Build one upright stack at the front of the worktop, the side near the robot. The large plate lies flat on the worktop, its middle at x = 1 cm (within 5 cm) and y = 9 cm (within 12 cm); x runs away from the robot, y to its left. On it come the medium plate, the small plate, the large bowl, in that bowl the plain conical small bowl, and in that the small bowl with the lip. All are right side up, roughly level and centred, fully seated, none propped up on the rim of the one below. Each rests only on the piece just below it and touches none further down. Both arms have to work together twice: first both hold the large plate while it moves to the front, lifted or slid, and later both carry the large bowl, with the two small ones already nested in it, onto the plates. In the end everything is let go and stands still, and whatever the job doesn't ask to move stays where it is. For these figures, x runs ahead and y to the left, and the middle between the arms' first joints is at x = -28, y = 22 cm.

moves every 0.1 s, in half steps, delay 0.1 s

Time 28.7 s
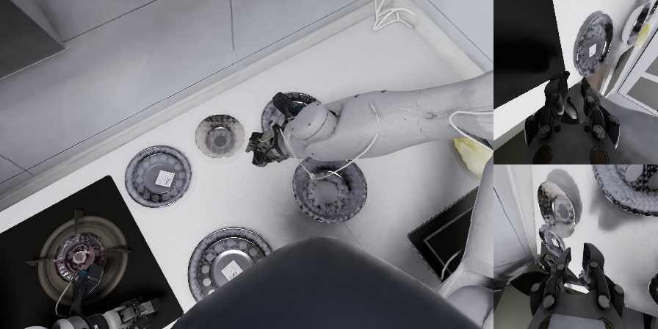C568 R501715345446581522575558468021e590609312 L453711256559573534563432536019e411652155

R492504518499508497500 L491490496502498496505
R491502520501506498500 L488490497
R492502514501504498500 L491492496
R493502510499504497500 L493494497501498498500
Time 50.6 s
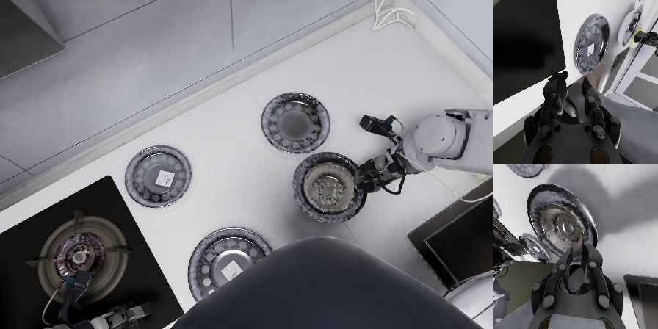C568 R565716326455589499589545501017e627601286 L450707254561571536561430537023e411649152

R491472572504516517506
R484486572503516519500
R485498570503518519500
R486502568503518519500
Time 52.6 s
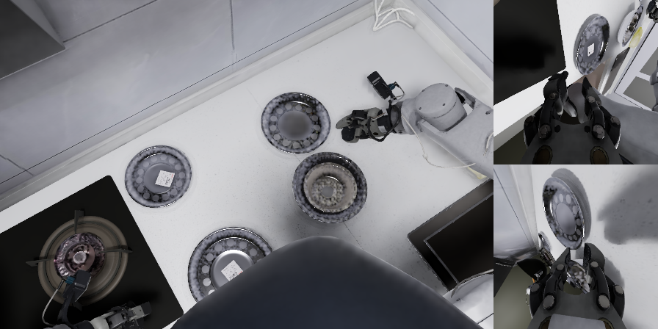C568 R558720364432570522567571479023e633647283 L450707254561571536561430537023e411649152

R501504503
R501502503
hold
hold
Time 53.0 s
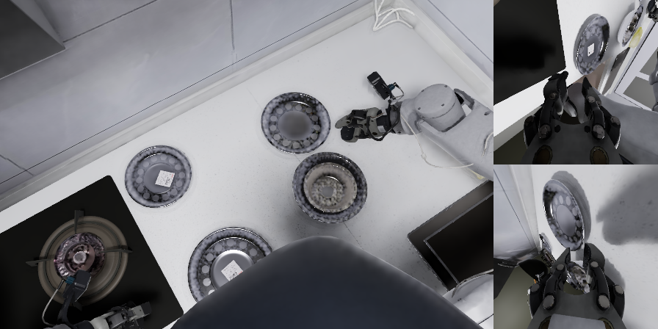C568 R558720364432570522566572478023e632648283 L450707254561571536561430537023e411649152

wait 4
R493520506
R487536510
R481536509
R486516507
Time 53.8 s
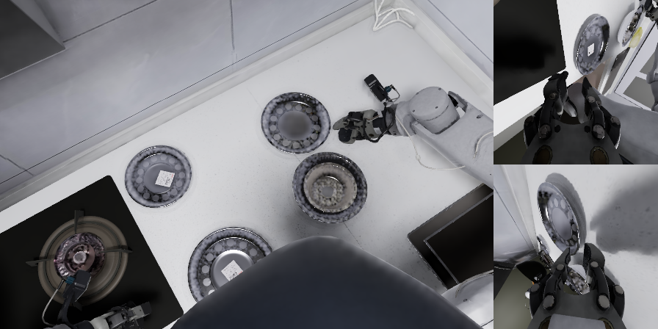C568 R557726366432570522567571478023e630653284 L450707254561571536561430537023e411649152

R487510505
R487514505
R485516504
R486510503
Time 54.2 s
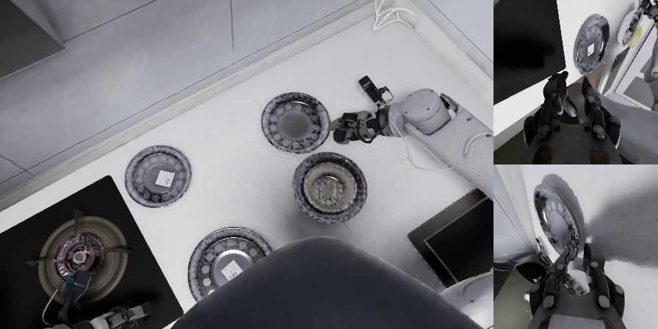C568 R555728367432570523566571478023e627657284 L450707254561571536561430537023e411649152

R488508503
R489510504
R489510504
R490508502
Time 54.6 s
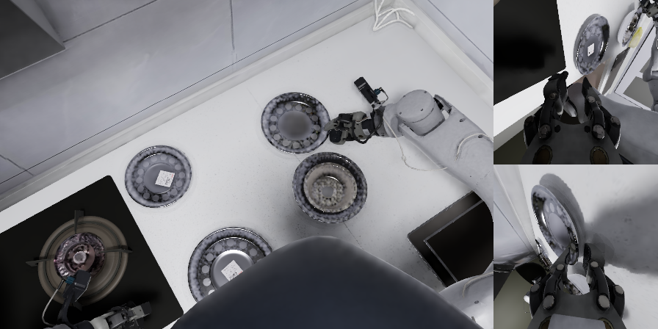C568 R552731368432570523566572478023e625660285 L450707254561571536561430537023e411649152

R494504499502498501476
R496500498502498501476
R500500500500500500488
R501502498498500499495
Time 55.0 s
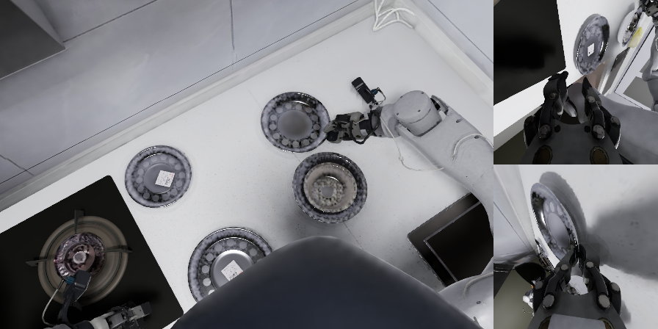C568 R551731368432569523566572479005e624661285 L450707254561571536561430537023e411649152

R501502498500500500495
R501502498500500500495
hold
hold
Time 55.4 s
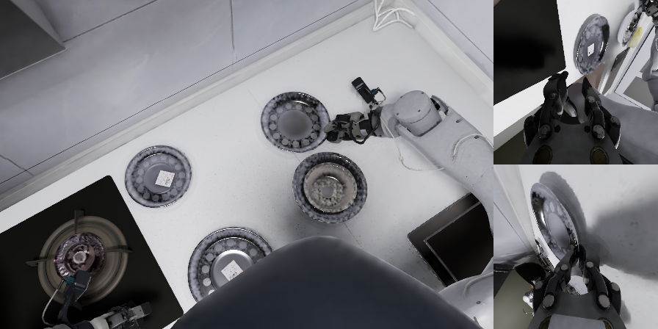C568 R551731368432569523566572479005e625660285 L450707254561571536561430537023e411649152

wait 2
R501486498
R501472498
R501448503
R499432506
R499426508
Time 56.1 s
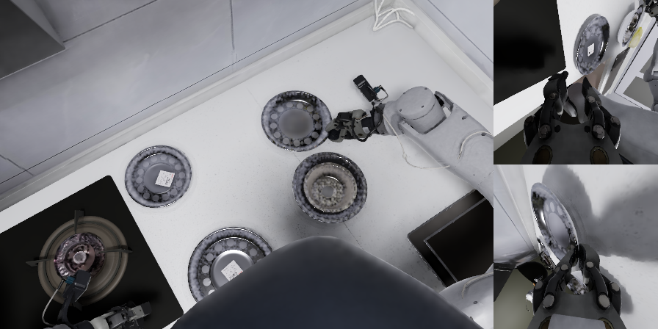C568 R552725367432570522566571477005e627657285 L450707254561571536561430537023e411649152

R499428506
R499452506
R499480506
R499494502
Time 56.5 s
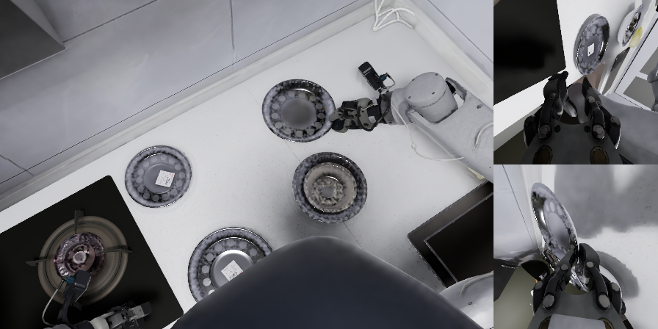C568 R552715367432570522566571478005e629651285 L450707254561571536561430537023e411649152

R499494502
R498494504
R498492506
R498494504
